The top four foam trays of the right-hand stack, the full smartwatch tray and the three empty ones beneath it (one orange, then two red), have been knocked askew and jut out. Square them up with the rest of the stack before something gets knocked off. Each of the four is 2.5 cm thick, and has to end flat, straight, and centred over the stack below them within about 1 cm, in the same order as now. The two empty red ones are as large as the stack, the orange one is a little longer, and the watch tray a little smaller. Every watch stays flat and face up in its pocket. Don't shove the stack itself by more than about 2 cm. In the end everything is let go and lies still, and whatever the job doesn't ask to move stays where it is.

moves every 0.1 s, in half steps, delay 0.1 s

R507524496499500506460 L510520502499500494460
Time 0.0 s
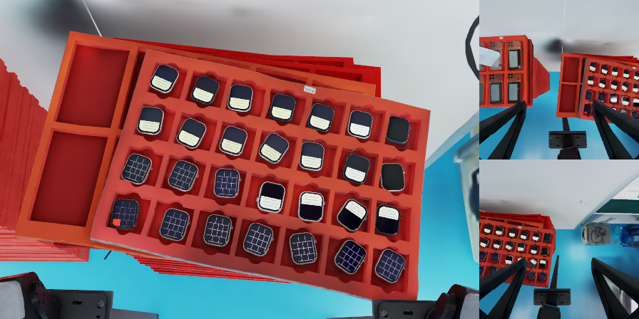C573 R597638322501588548600502495098 L420636326501587549600501497098

R515548491497500514460 L519540505499500485460
R521586482498500524460 L535574509500502473460
R522600479504500532460 L549584512505502464460
R515606479513498538460 L555590520508500459460
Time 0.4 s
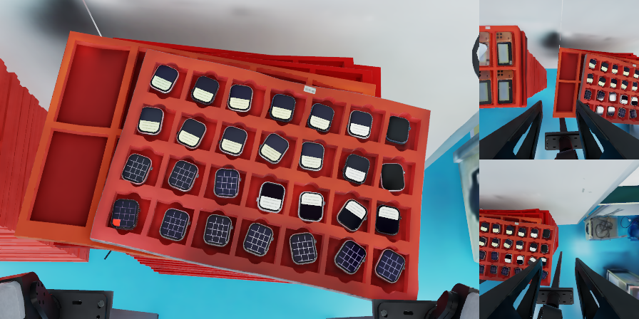C573 R602654318494591541599512489031 L423649326508590543600492497031

R510604486519496542469 L557586528509500455469
R506602493524496543484 L557584535510500453484
R501604496528496546500 L557584537508498450500
R494604499531498551500 L554584538506498450500
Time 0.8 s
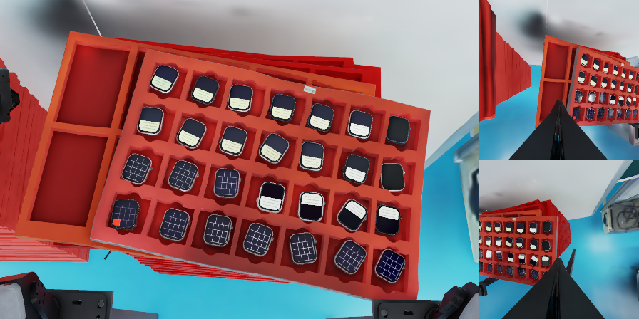C573 R605675311475587544592535483000 L430667327526588541596472499000

R490606500530498555500 L552586540502498449500
R484610500530502561500 L550592539496498448500
R478608499531506565500 L551594537493496447500
R467602500530512571500 L553590536490498448500
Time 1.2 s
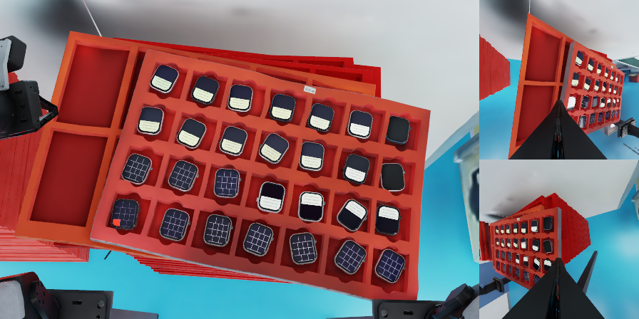C573 R604698308453572551575563480000 L437686330544582536587451504000

R460596503531514574500 L553586534488498448500
R453584507517508566500 L557578528483504459500
R450574510503500556500 L559570521479510470500
R451554515496490542500 L558556514481514479500
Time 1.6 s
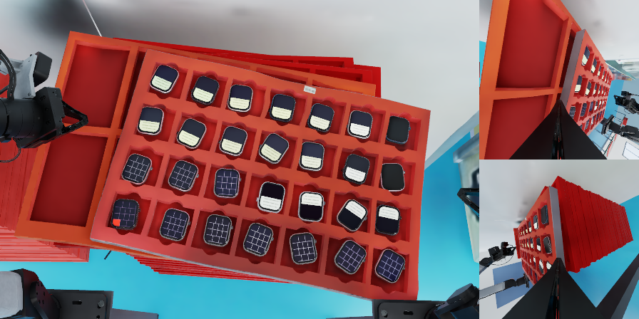C573 R596717305433550554545586476000 L443703333559577526577437512000

R453542515494486533500 L557544512483516484500
R458526512496486526500 L545526511489512487500
R461516507497488522500 L537516507490510489500
R472500505498494516500 L528504503492506490500
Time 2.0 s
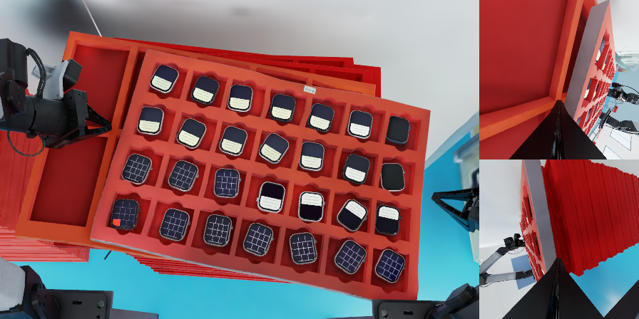C573 R590725306423544545537590475000 L450711335563576515576436512000

R483490504501498513500 L520496501496504491500
R489484503501502513500 L515492499496502493500
R491484502501502513500 L515490499496502493500
R489484501501502513500 L513490499496502493500
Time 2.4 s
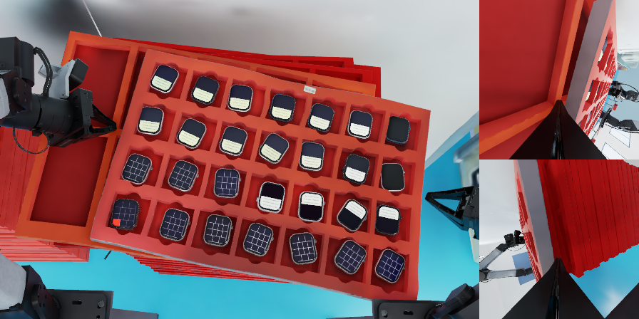C573 R589726307422544544537590476000 L450712335563576514576435511000

R490484500499502512500 L513492497496502493500
R488484497497502512500 L512494495496502493500
R490488498498502510500 L508498492495500495500
R493492496496500507500 L506498493
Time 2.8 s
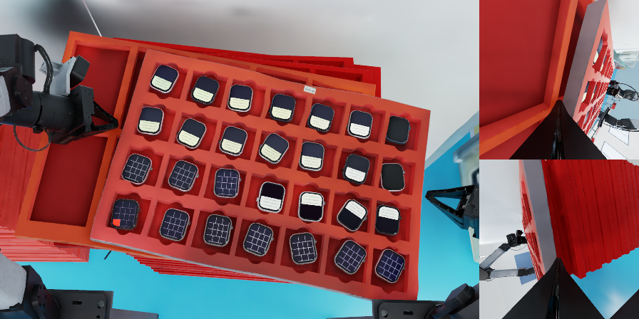C573 R588725307421541545534591477000 L452711336565575514574434511000

R495496497 L503498495
hold
hold
hold
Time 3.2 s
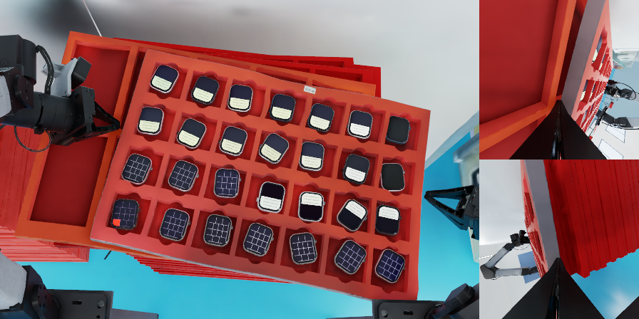C573 R587724307420539545531592475000 L452711335566574513573433512000

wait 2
R489500501500496500500 L507498496500504500500
R479500501500490500500 L519498490499506498500
R475498500500490502500 L524496487497508495500
R478496497497494503500 L524494485496508493500
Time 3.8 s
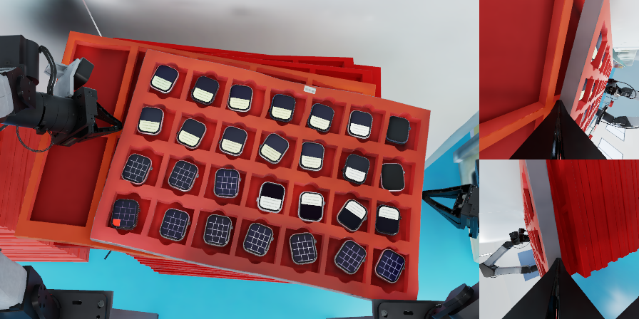C573 R585724307418540541533592477000 L454711334566574511573433511000

R477490492494498509500 L525492481495506488500
R470486488493498513500 L535488474492508484500
R459476484488498522500 L550480463488510474500
R449466481485500529500 L567470455483514467500
R443456480481502536500 L579460445481516458500
R433446477477504544500 L593448438477518449500
R435434478473508551500 L586432443478512439500
R437424480470514556500 L579418447476506428500
R439416481469518560500 L574406448474502420500
R439410481468520564500 L572396452474498413500
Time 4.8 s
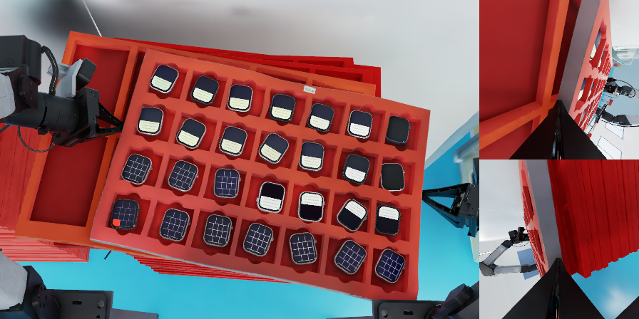C573 R585724307418539541532592477000 L454710334569572511571430513000

R427416488473512559500 L559402459477496418500
R416424498481502553500 L550410463479494427500
R406428506488496549500 L537418468477490433500
R403430511491492545500 L532422469479488435500
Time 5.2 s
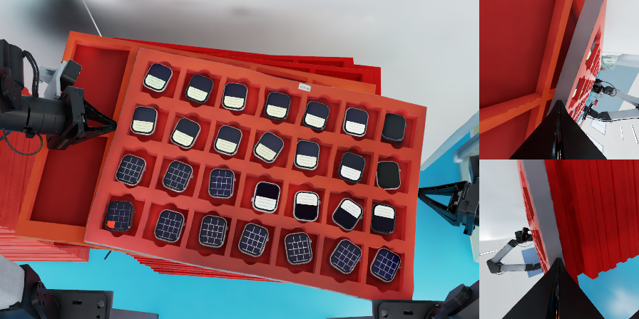C573 R581722308415535538529593479000 L450707334574565515562424522000

R406430514493494544500 L532424469477488435500
R411432517498496543500 L535426467477488435500
R412430522500496543500 L537426466477488433500
R415430527502496542500 L539426468475488432500
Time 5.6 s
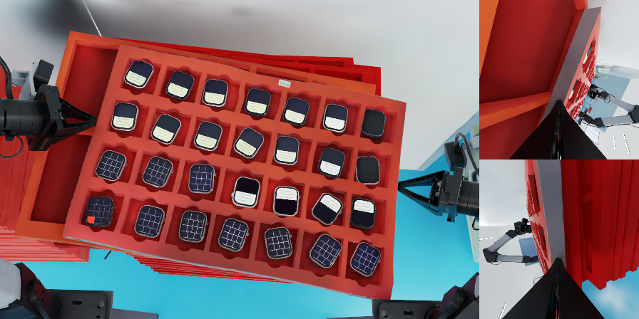C573 R572721311410533528531594489000 L442706336574563523556423529000

R417430527504498542500 L537430468475488434500
R420434526506496541500 L514450477477488451500
R448450518501502531500 L492476492484488473500
R472468512499504520500 L488488499491490485500
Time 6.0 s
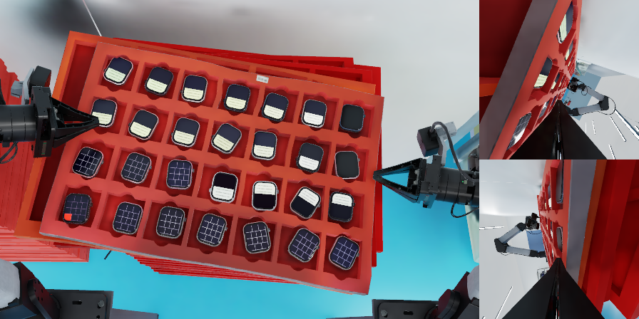C573 R559713313404517522517598494000 L446698332587544521533414540000

R497484512500508510500 L496492501496496491500
R506492508499508506500 L498494501498498493500
R507496506497506503500 L496496499
R505498503 L496496501
